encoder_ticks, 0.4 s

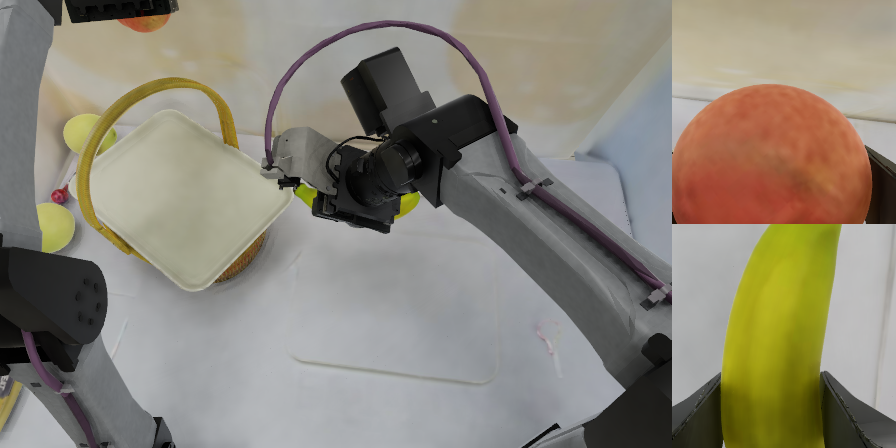R joints 30 94 83 -51 -17 -53, 320 -13 162, 23 48 -85, 97 -10 21, 39. L joints 4 112 131 -53 6 -3, 511 247 327, 83 -4 -56, 1 -100 9, 69. Camera 5 1 700, 48 2 -88, 2 -100 -1
2394,3120,2994,1465,1852,1449,39,2090,3323,3533,1445,2112,2019,69

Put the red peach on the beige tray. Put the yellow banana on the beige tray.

2526,3349,3317,1348,1775,1292,29,2279,3440,3585,1351,2444,2317,58
